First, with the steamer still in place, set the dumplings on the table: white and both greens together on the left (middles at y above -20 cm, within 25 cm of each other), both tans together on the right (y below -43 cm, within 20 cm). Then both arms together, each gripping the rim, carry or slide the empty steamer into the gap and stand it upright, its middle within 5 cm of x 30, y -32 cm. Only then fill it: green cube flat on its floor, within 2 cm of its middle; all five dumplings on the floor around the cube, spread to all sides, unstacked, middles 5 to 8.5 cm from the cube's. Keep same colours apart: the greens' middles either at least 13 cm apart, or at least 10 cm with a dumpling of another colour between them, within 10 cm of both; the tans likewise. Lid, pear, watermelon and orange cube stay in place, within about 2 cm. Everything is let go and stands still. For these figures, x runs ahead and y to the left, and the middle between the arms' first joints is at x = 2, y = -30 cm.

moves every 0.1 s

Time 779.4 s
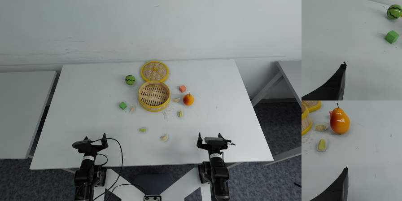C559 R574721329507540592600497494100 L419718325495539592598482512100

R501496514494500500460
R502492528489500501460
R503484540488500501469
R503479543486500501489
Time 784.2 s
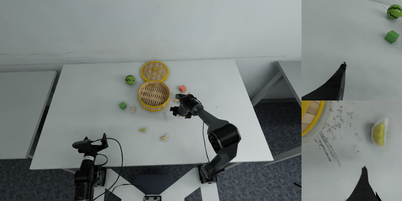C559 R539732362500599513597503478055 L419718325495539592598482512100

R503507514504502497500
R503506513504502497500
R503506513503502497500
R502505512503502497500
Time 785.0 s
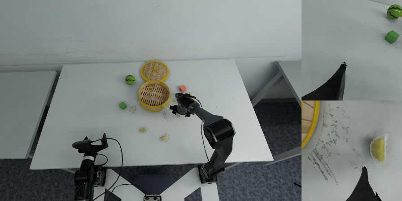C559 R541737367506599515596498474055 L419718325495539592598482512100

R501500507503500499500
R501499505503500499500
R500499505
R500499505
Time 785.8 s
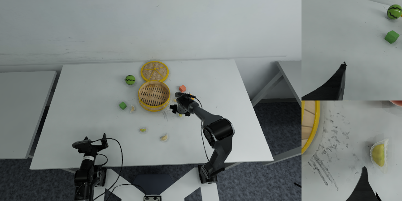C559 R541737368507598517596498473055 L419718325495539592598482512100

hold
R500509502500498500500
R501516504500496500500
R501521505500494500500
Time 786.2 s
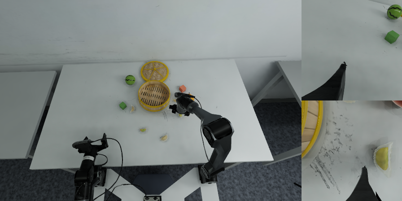C559 R540739370506598519597499475055 L419718325495539592598482512100

R502521502499494500500
R504518501499495499500
R505515501499497499500
R504514500499497500500
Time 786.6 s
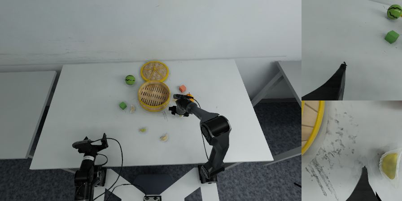C559 R540744371505598519598499480055 L419718325495539592598482512100

R505513500
R505512500499497499500
R504512500
R504510499
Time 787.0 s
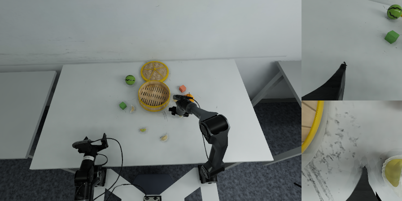C559 R540747372504598519599499483055 L419718325495539592598482512100

R504507498
R504504498
R504503497
R504503497
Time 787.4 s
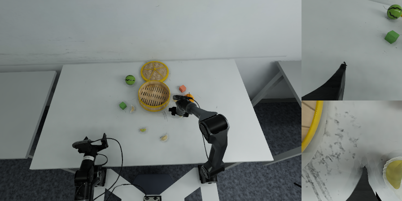C559 R540748372504598519599499483055 L419718325495539592598482512100

R504503498
R503502499
R501501499
hold
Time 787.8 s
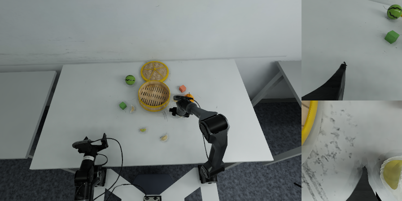C559 R541749371505598518599498483055 L419718325495539592598482512100

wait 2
R500500500500500501495
R500500500500500501495
R500499500500500500490
R499499500500500500490
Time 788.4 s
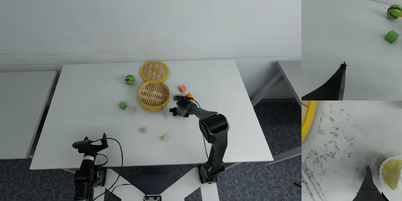C559 R542749371505598518599498484045 L419718325495539592598482512100

R499499500500500501490
R499499500500500501490
R499499500500500500490
R500499500500500500490
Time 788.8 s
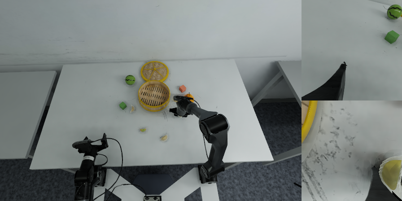C559 R541749371504598518599498484030 L419718325495539592598482512100

R500499500500500500490
R500499500500500500490
R500499500500500500490
R500499500500500500490
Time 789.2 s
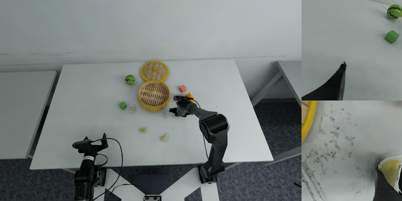C559 R541749371504598518599498484022 L419718325495539592598482512100

R500500500500500500495
R496486498500500500495
R493472497500500500495
R483466493500500500505
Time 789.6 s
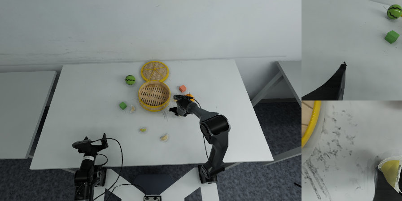C559 R540745371505598518599498484022 L419718325495539592598482512100

R474467488
R466474484
R464480482
R462484482
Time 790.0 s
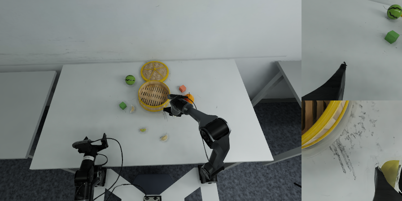C559 R530737366504598518599499485022 L419718325495539592598482512100

R462486482
R462488482
R463490482
R463493482
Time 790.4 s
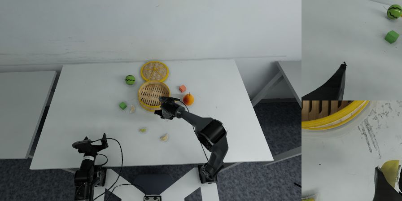C559 R516733360503598519599500485022 L419718325495539592598482512100

R463496482
R463499482
R463500482
R463501481
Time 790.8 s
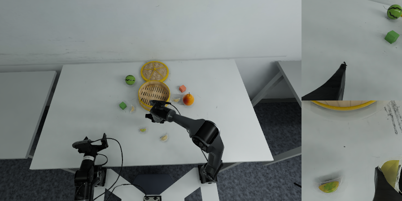C559 R504732353503598519599500485022 L419718325495539592598482512100

R463501481
R464502481
R464502482
R464503482
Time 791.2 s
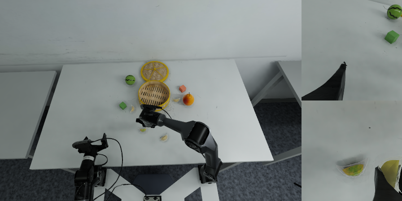C559 R491733347503598519599500485022 L419718325495539592598482512100

R463504482
R463506481
R464508481
R465510482
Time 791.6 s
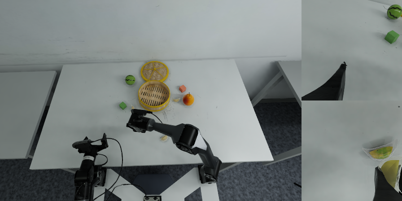C559 R478735340504598518599499485022 L419718325495539592598482512100

R465512482
R478509488
R482511490
R484513492
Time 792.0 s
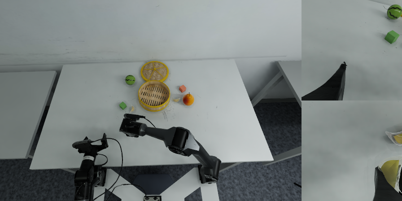C559 R469739336504598518599499485022 L419718325495539592598482512100

R483514493
R489510494
R494511495
R497511498
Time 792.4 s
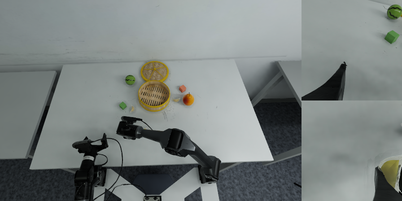C559 R465742334505598518599498484022 L419718325495539592598482512100

R497512499
R496512499
R496511499
R495510499
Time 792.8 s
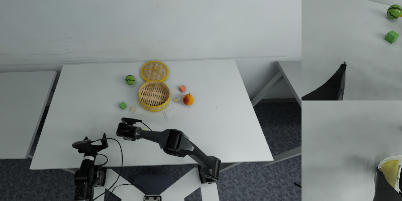C559 R465746333506598518599497484022 L419718325495539592598482512100

R496510499
R496510499
R497508500
R498506500
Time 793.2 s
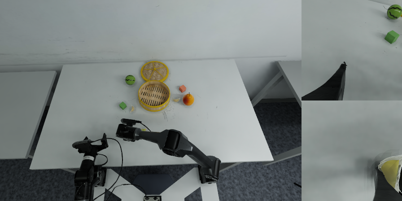C559 R464748333506598518599497484022 L419718325495539592598482512100

R499503500
R499502500
R499502500
R500502500
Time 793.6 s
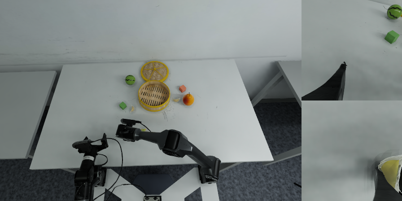C559 R464748333506598519599497484022 L419718325495539592598482512100

hold
hold
hold
hold
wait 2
